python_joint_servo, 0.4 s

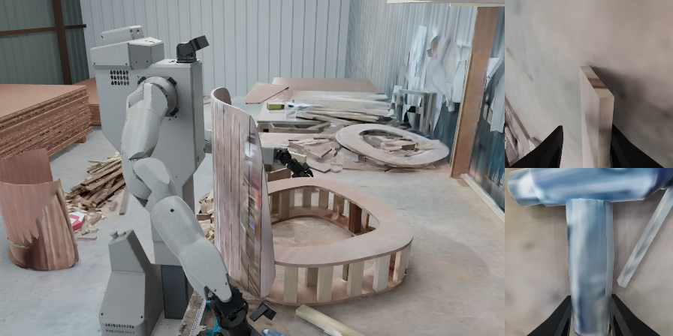R joints -34 -70 59 31 -30 8 65, 448 -827 24, 25 24 -94, 68 -73 0, 31. L joints 4 37 -19 -95 -52 35 42, 617 372 40, 67 21 -71, -68 -21 -71, 37. Camera 560 -1745 881, -11 93 -34, 99 12 0
right.servo_j([-0.594, -1.221, 1.027, 0.546, -0.516, 0.131, 1.134])
right.gripper.move(0.031)
left.servo_j([0.077, 0.644, -0.328, -1.665, -0.914, 0.619, 0.731])
left.gripper.move(0.037)

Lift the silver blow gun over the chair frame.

right.gripper.move(0.000)
left.servo_j([0.076, 0.644, -0.326, -1.665, -0.914, 0.618, 0.730])
left.gripper.move(0.056)
